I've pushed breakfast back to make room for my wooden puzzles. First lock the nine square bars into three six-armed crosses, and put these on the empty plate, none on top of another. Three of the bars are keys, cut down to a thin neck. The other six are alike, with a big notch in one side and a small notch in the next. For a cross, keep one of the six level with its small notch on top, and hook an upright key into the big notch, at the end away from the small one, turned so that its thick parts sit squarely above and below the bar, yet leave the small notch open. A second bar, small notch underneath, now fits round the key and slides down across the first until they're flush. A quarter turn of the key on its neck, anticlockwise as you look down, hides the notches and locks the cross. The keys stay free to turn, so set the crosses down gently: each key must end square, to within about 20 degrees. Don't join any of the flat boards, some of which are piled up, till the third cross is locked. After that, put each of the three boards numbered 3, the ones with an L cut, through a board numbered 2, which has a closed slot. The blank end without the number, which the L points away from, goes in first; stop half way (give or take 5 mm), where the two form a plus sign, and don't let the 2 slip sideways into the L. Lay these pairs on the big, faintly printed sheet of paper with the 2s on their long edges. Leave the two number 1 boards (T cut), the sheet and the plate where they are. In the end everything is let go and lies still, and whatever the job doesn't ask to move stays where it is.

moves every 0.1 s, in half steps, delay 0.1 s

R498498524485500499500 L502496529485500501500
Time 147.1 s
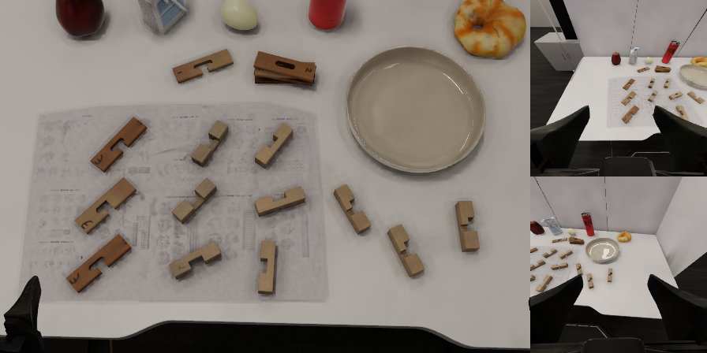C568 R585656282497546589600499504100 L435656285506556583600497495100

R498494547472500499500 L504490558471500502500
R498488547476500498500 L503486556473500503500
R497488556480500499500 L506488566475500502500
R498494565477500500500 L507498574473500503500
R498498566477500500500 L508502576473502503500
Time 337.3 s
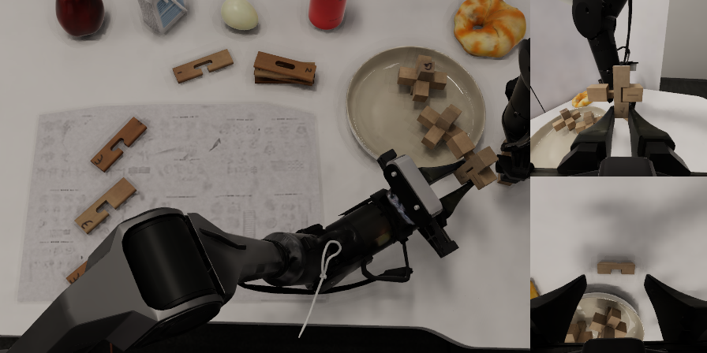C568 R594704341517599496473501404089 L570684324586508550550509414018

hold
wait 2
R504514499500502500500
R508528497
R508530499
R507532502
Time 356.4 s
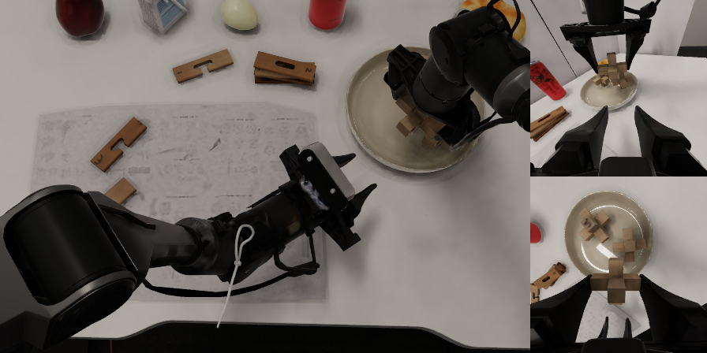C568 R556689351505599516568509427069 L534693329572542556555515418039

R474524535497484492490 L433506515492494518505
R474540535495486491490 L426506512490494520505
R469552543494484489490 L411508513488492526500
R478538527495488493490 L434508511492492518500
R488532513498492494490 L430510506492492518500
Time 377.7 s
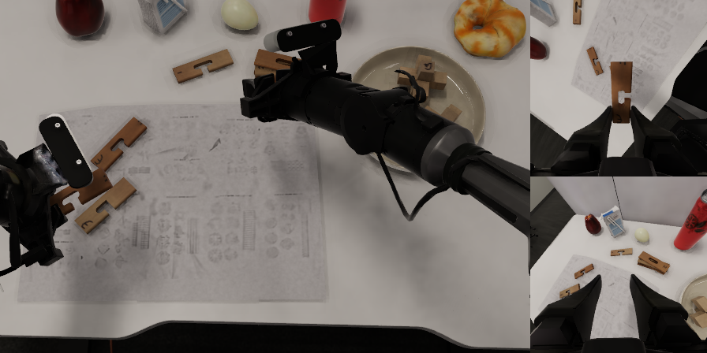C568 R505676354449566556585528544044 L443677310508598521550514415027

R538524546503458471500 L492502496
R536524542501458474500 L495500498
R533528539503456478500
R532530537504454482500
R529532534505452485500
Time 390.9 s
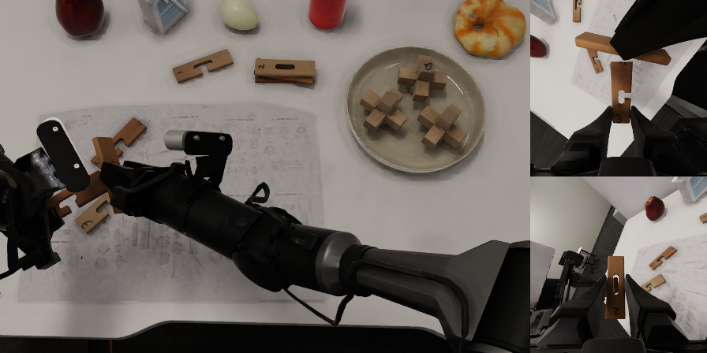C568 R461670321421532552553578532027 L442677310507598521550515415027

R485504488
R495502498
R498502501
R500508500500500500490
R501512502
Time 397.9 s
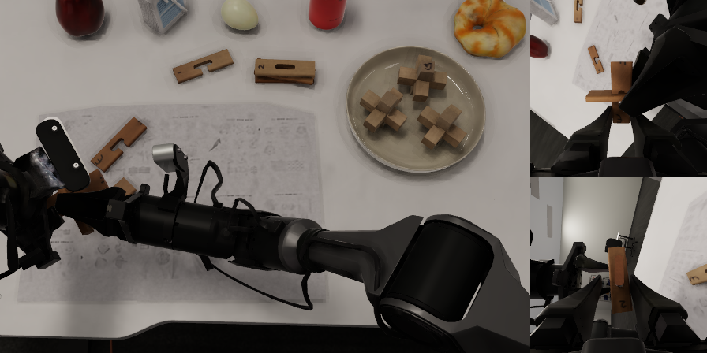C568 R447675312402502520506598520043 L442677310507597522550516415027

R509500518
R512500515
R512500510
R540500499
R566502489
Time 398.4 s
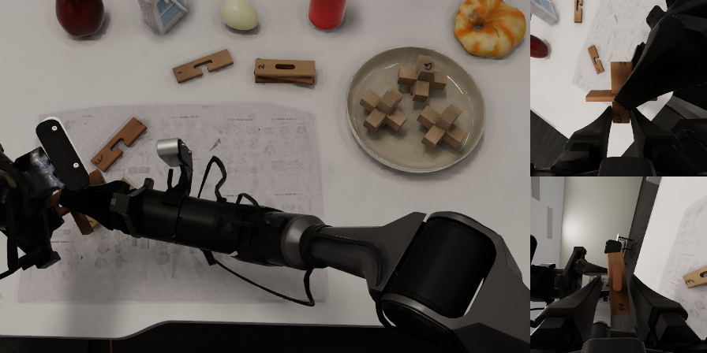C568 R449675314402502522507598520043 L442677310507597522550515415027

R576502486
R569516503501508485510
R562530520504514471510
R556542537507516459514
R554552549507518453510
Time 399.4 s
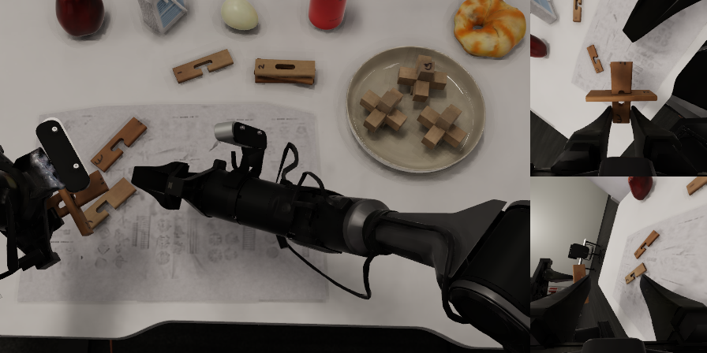C568 R472687328417540539551583524080 L442677310507598521550515415027

R554536574507518453510
R540524552503514467505
R542522551503514467510
R548526557502514463509
R540522545500512470500
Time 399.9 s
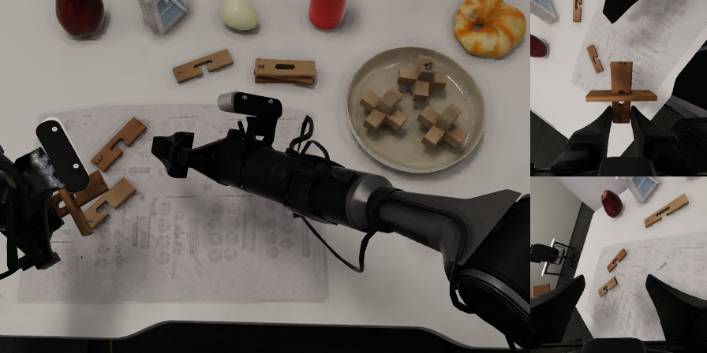C568 R480690339432555548570567523096 L442677310507598521550515415027

R544526546497512469500 L526516501497508499490
R545530543499512467500 L552530503496514499490
R547530547498512465500 L567540504494518500490
R552528550496514465500 L571546498494518502490
R556526550495514463500 L571548492494518502490
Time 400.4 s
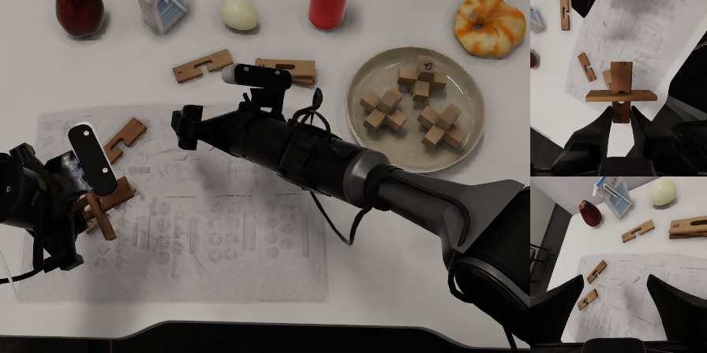C568 R487693349448566554584551518098 L450681310509598517544512411027

R555524546494514466500 L566546489494518502490
R559524545492514467500 L563552486491516503490
R560522544492514465500 L562558482489516506490
R560522542492514465500 L559558481490516508490
R562520542490516465500 L550564480489514510490
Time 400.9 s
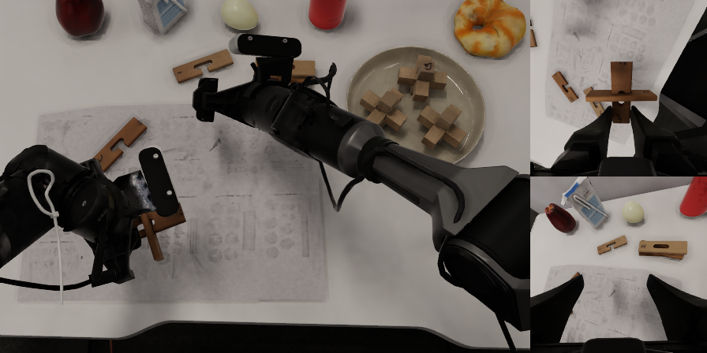C568 R498694361470577556595529510098 L465693306507599508532505405027

R564522543488518466500 L542570481485512512490
R563522541488516466500 L536568483485512512490
R558524537487516471500 L525552493492508507490
R550526533489514474500 L515536501
R544526527488512479500 L509524507
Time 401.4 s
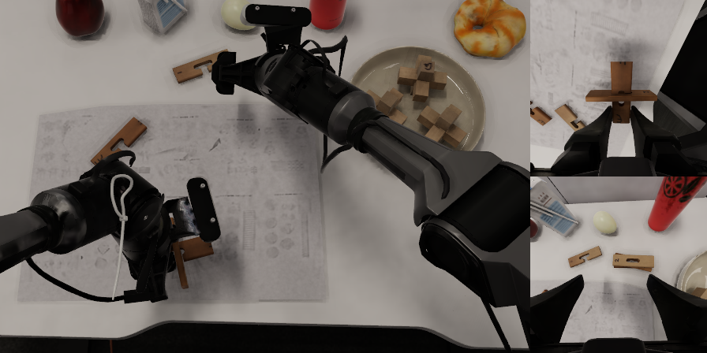C568 R508696370491583554599511500098 L470705302499600498527498404027

R536524519490510483500 L506520506
R533522514491510486500 L503518501
R527520510492508488500 L499518498
R520516503493506492500 L499514496
R515514499494506494500 L499516496
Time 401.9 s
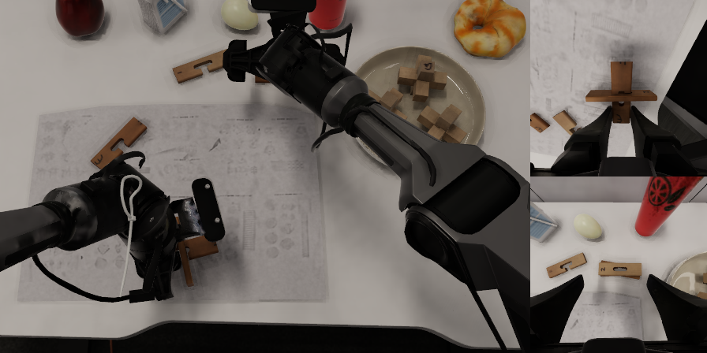C568 R512698375500585552600502496098 L471708303500600499527499404027

R511512496494504496500 L499518496
R509512495495504498500 L499520496
R509512495495504498500 L499520496
R509512495495504498500 L499518498
R507510495 L499512498
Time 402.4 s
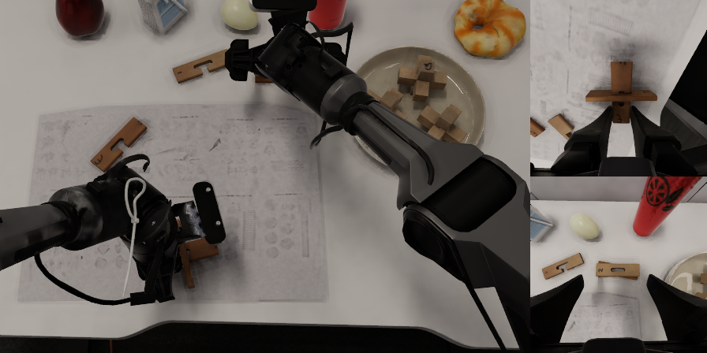C568 R513699375502586551600501495098 L471711303500600499527499404027

R505506496 L497508497
L497506497
L497506497
L497504497
L497506497
L497504497
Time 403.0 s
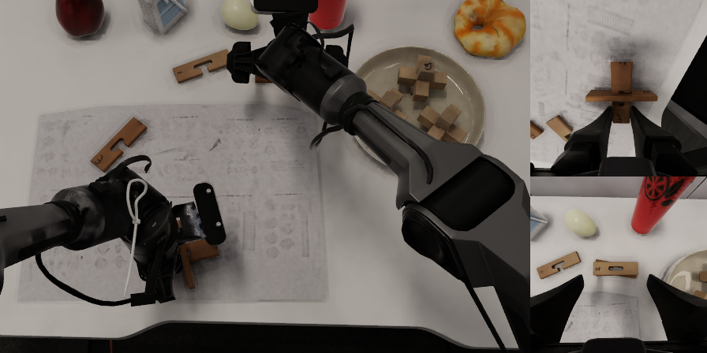C568 R514700374502587550600500495098 L471712303500600499526499404027

hold
hold
hold
hold
L502500499500500500514
L500500500500500500514
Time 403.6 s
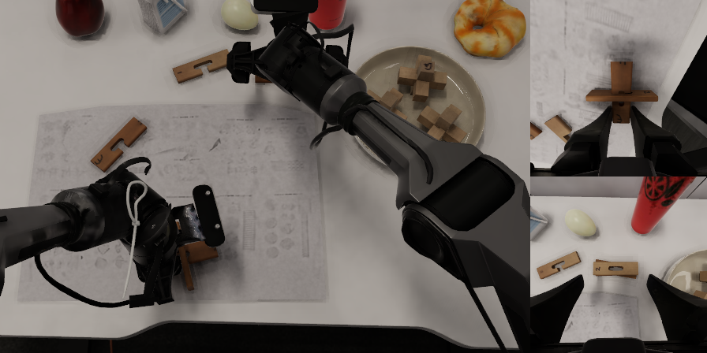C568 R514700374502587550600500495098 L471712303500600499526499403030

L500500500500500500509
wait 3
L502496499
L500494500
L501466497
L502436499
L495412504502492495505
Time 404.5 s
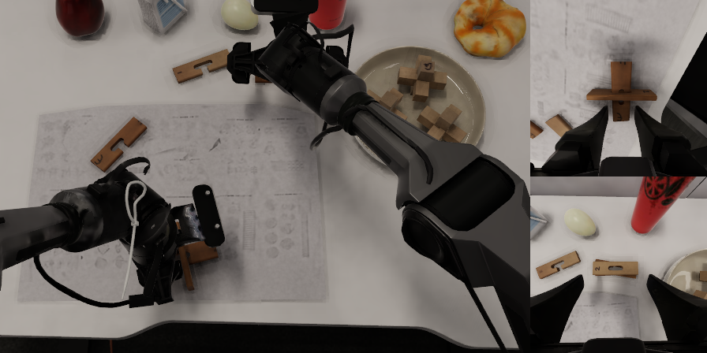C568 R514700374502587550600500495098 L471709303500600499526499403039

L488404508506482492505
L464420517507472489500
L446438526507466485500
L451460524506472487500
L446480521506476487500
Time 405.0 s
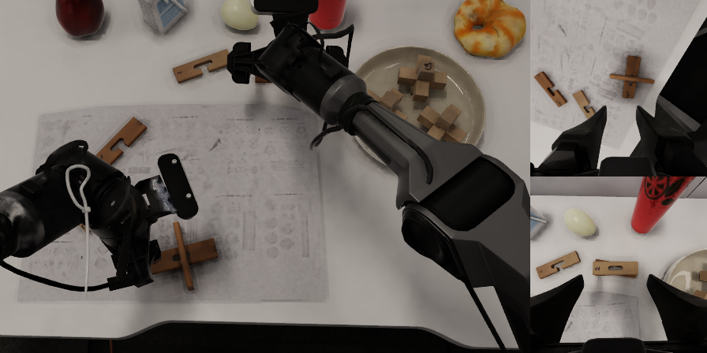C568 R514700374502587550600500495098 L465695307505600504539502408044

L436492523504476488500
L433496526506474487500
L437504531508474487500
L444512533510476486500
L452514532510478488500
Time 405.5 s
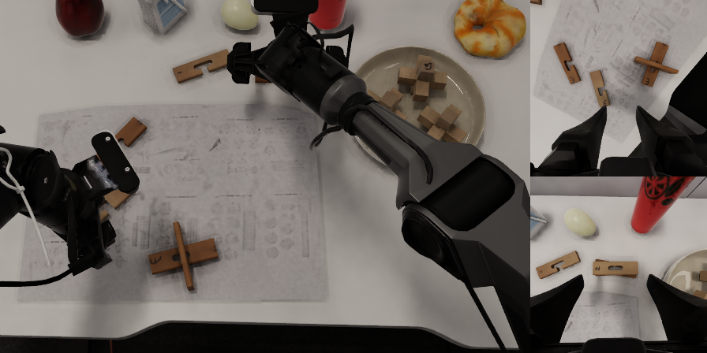C568 R514700374502587550600500495098 L450696312512599509556501417044

L464514525507482489500
L477520519506484492506
L486522514504486492506
L490522512504486492500
L491518512504486492500
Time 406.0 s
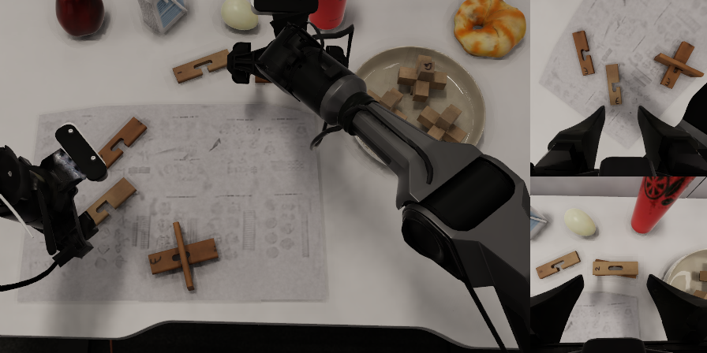C568 R514700374502587550600500495098 L444700316515598514565501424049

L493516511502488495500
L495516510502488495500
L495516510502490495500
L494514508502490495500
L496510508502492495500
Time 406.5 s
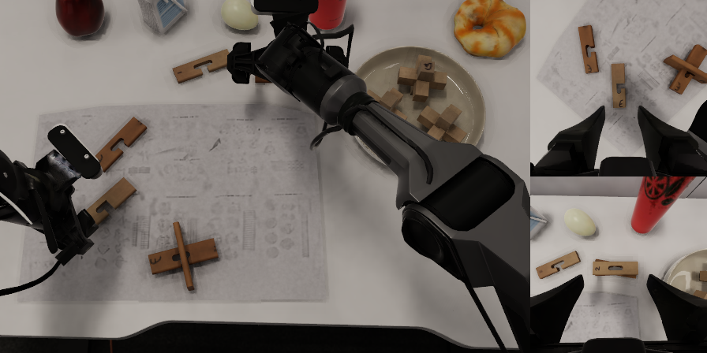C568 R514700374502587550600500495098 L443703317517597517569500428049

L498504505501494497500
hold
hold
hold
R500512513 L504516505499496498500
R499522522 L507526508
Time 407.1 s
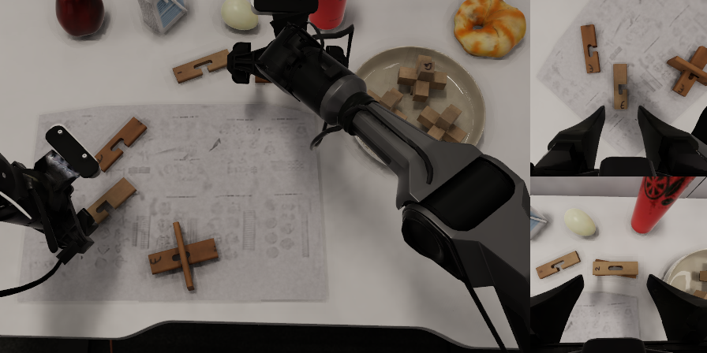C568 R514700374502587550600500495098 L443704318518597518570500429049

R500526523 L508528510501496497500
R500530519 L510526509
R499526515 L509524507
R498522513 L508520506
R498518513 L508518504
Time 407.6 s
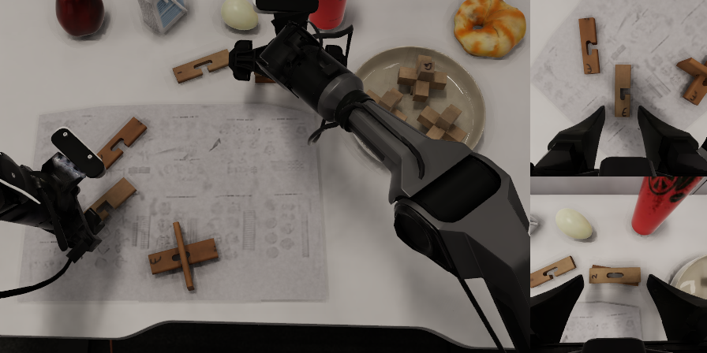C568 R514705378503587550600501493098 L444710319518597518572500431049

R498514511 L507514502
R498514511 L507514502499500498492
R498516511 L507514502499500498492
R499516509 L507514502
R498512507 L507508502
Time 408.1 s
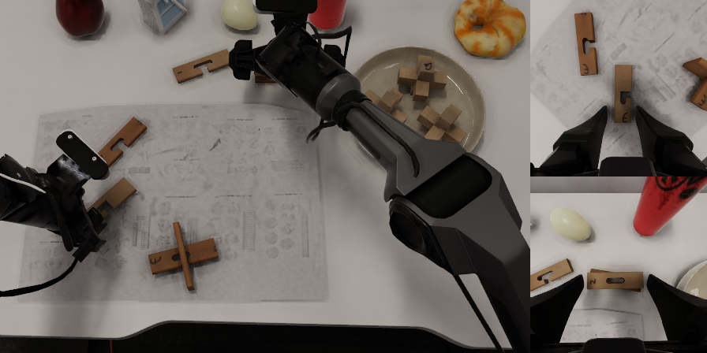C568 R514708380502587550600501493098 L444713320518597518573499431042

R499508504 L504504501
R497504503 L504502499
R499502503 L504500499
R499502503 L504500499
R497502503 L504500499
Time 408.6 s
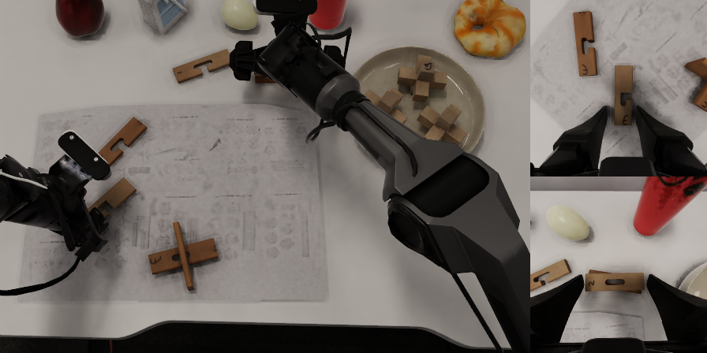C568 R514709380503587550600501493098 L445714320518597518572499431042

L504500499
hold
hold
hold
hold
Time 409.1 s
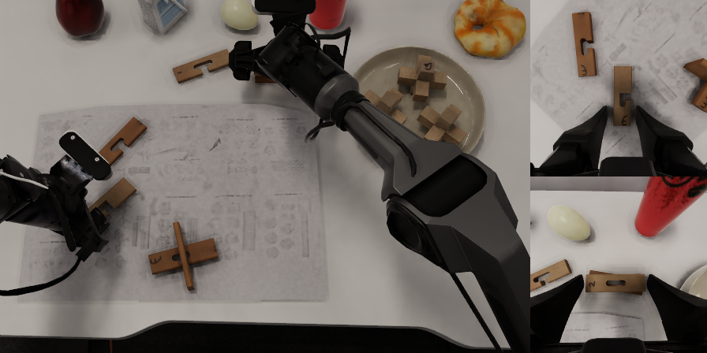C568 R514709381502587550600501494098 L445714320519597518572499431042

hold
R500500500502500499481 L500500500500500500473
R500500500502500499481 L500500500500500500473
R500500500500500500489 L500500500500500500486
R500500500500500500489 L500500500500500500489
R500500500500500500489 L500500500500500500489
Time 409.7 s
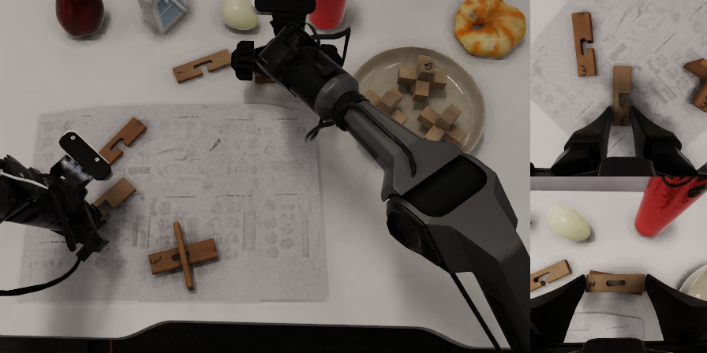C568 R514709381502587550600501494091 L445714320519597518572499431027

L500500500500500500489
R500498500 L500498500
R500496500 L500496500
R500488500 L500486500
R499478498 L500478500
R500458494497506503490 L515446505507506502490
R501438491494510508490 L529416511515510501490
R500436487492516513490 L552420515516516498490
R502444482491520516490 L566436517516520498490
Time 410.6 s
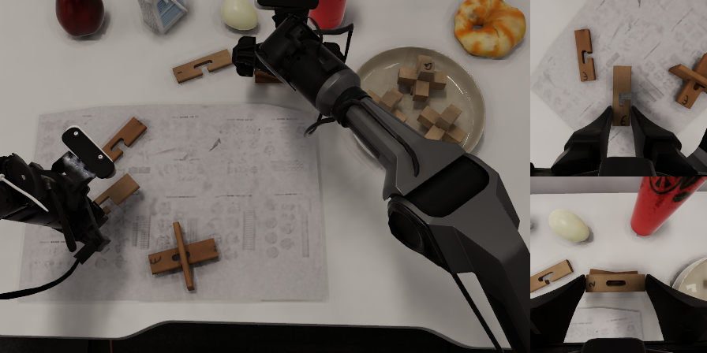C568 R514703379503588547599502489091 L449705320519596521568502427027

R506458481487524517490 L576448517514522497490
R505474485490518514490 L553462517512514498490
R508474480490520514490 L556468514510514499490
R510472475491522516490 L566472513508516499490
R513472466487524517490 L581470512508520497490
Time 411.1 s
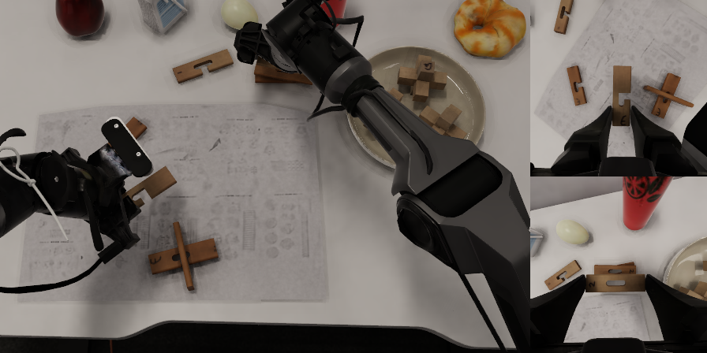C568 R515698375501591541596510476091 L463699320524594523558505418027

R510480475490518512490 L557476511506514498490
R511480471490518512490 L558484503504514499490
R514480463488520515490 L567488497502516499490
R517478453487524517490 L583488494502520499490
R512480468492518513490 L559488500502514499490
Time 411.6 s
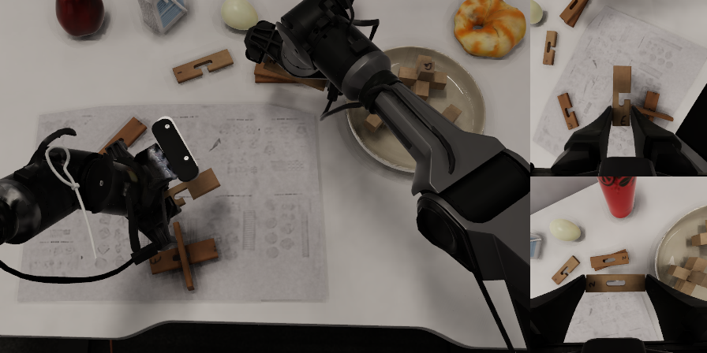C568 R519694368499595533591515461091 L478697319528594520546506411027

R510480469493518515490 L558490496502512499490
R513480464491520516490 L566490489504514499490
R515478454490524519490 L581490484504518499490
R510482469493518515490 L559490492504512499490
R511482466493518515490 L558488490504512499490
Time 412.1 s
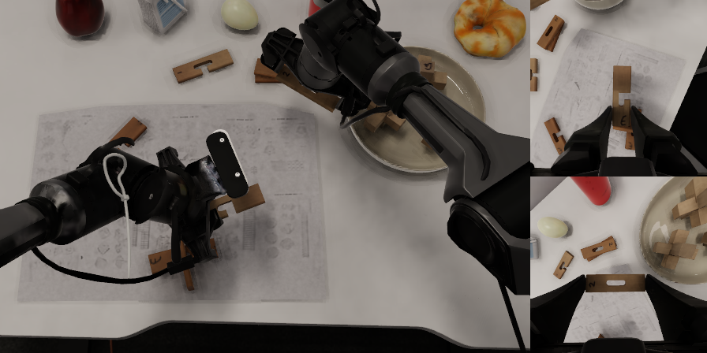C568 R522691360495596527583519447091 L491697315530594517535506407027

R513484459491520516490 L566486483504512499490
R518482449490524519490 L578486474504516499490
R511484464493518515490 L556488484504510499490
R512484455491522516490 L528490496504504499490
R517482441488528519490 L511490507
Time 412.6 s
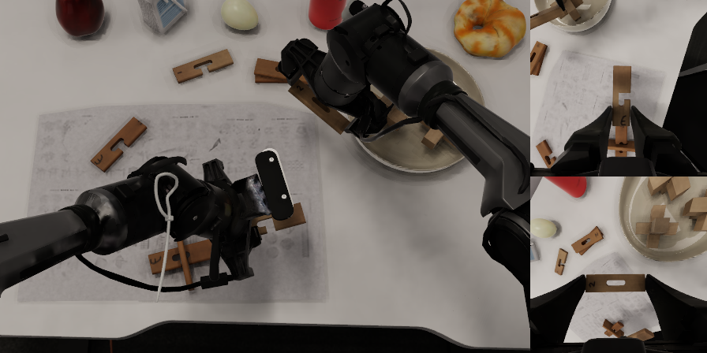C568 R526688351490597521574521436091 L502696310531594515527506404027

R516486450489524517490 L505490509
R516484443488528521490 L505490509
R520486436487530522490 L507490508
R514488450490524519490 L505492507
R511490447488528519490 L504494505
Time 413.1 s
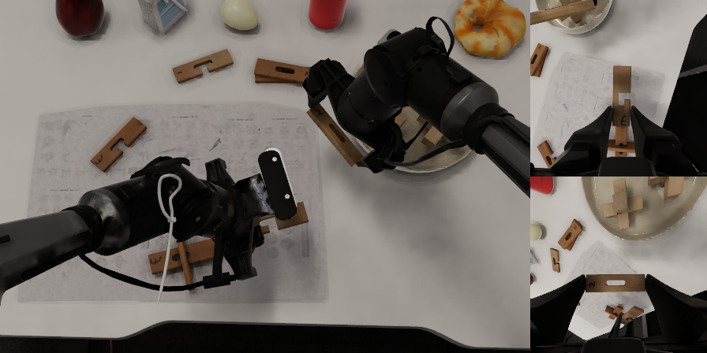C568 R530686339484598515560522423091 L502695311532594516527507404027

R513490440485532522490 L501498502
R514492431482536526490
R512494432480538528490
R504496439480540528490
R499500445480540528490
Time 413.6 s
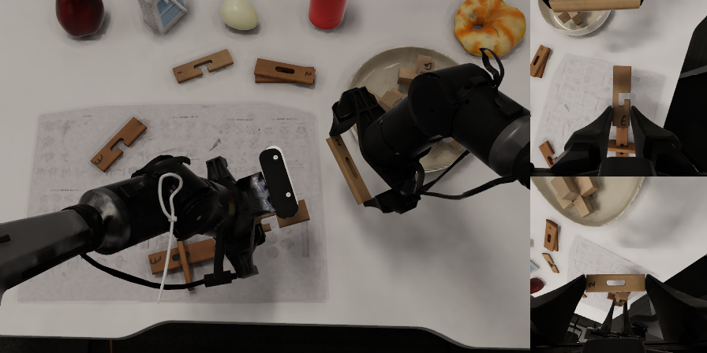C568 R534685325471595508535518408091 L503695311532593516527508404027

R491504457482540528490
R485506465482540528490
R473512478485534522490
R467514486487526517490
R465516491492518513490
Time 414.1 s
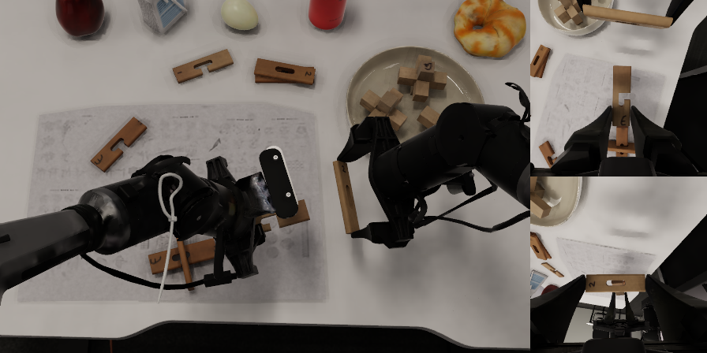C568 R532686318458591506509510401091 L503695311532593516527508404027

R468518494494510508490
R472520493495506504490
R476518494
R479516495
R481514494
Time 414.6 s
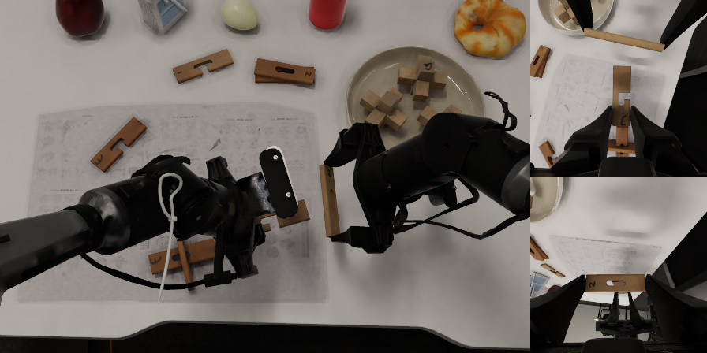C568 R527689317456590506505509401091 L503695311532593516527508404027

R482514496
R482514496
R486510497
R490506497
R493504498
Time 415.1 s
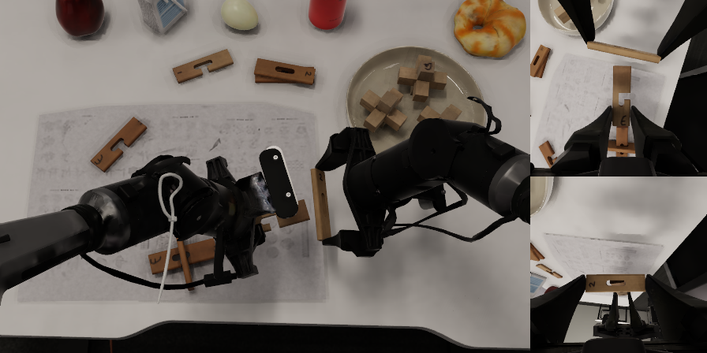C568 R525691316456590506505509401091 L503695311532593516527508404027

R495504498
R493504498
R495504498
R495504498
hold
hold
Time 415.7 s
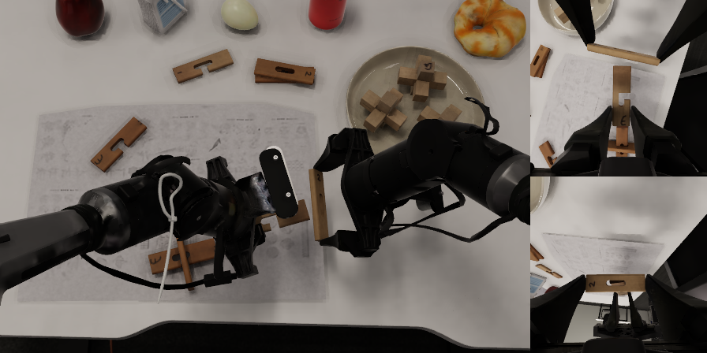C568 R524691316456590506504508400091 L503695311532593516527508404027

hold
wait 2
R492502494
R481504488501500502490
R481504490
R485502493
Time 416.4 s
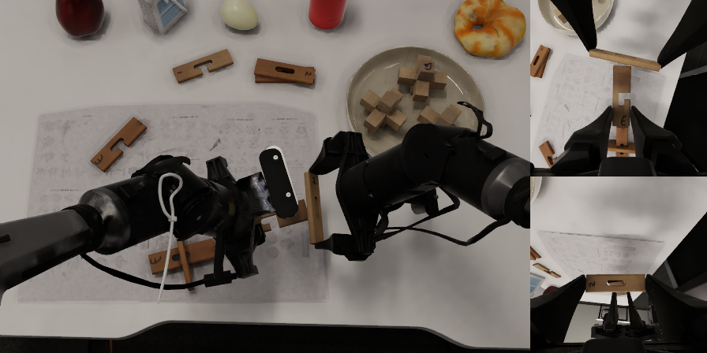C568 R522692315455589506504508400091 L503695311532593516527508404027

R493502498
R498504501
R498508501
R500514500
R499514498499500504490
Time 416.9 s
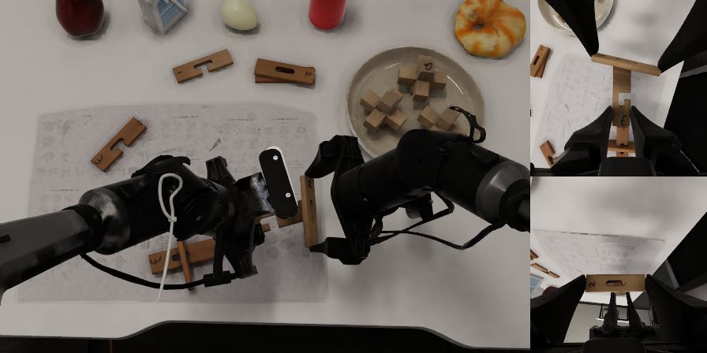C568 R521693315455589506503508400091 L502695311531593516527508404027

R499514496499498509490
R497512497500496523490 L503498501
R497510497498494535490 L503496503
R495510498498492543490 L506496504
R496506499500492547490 L506496504
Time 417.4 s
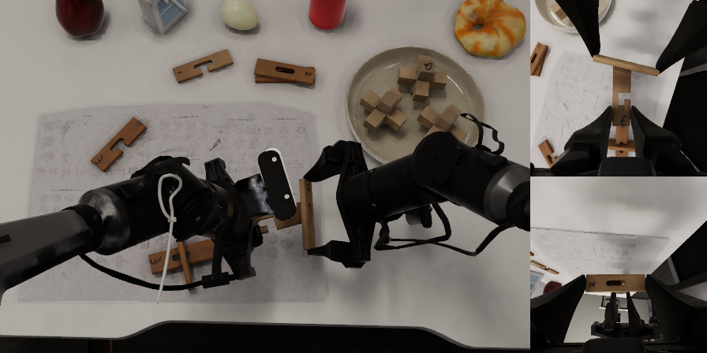C568 R521695314441580505502508400091 L502696311531594516527507404027

R494504500499492549490 L506494504
R494500502499492549490 L506494504
R497494510500492542490 L505494502
R499488515501494533490 L505496502
R499486515501496521490 L505496502
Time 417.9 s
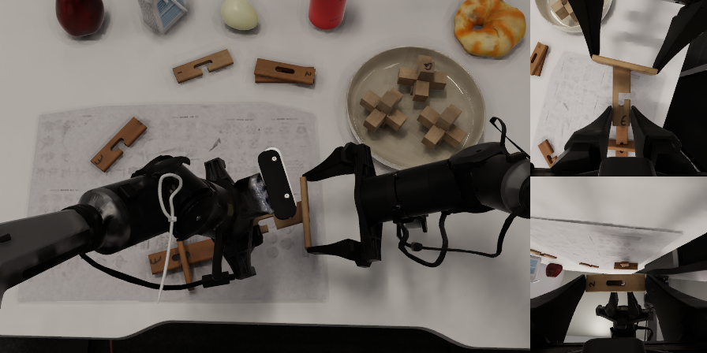C568 R520696315419559501504507400091 L502696311531594516527507404027

R502486516500498513490
R499486515502492506490
R498488511501486504490
R496492506500476500490 L497502497
R495492504499468498490 L496502495
